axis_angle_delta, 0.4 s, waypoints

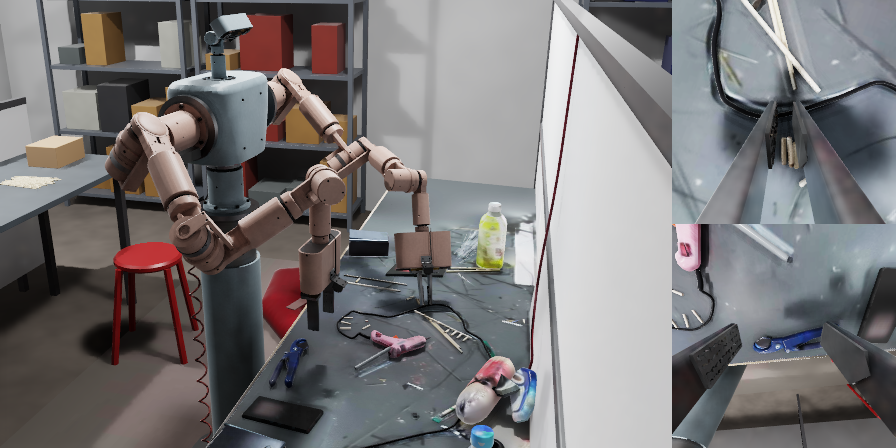R 432 -362 125, 0 0 -100, -1 -100 0, 81. L 594 -8 27, 19 -38 -91, -90 -44 0, 14. Camera 950 -1675 861, -32 88 -34, 94 34 0

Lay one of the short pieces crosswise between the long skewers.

right position: 0.0 0.0 0.0; gripper: 8.2
left position: 0.1 0.5 -0.2; rotation: 0.81 0.58 0.08 0.4; gripper: 1.4
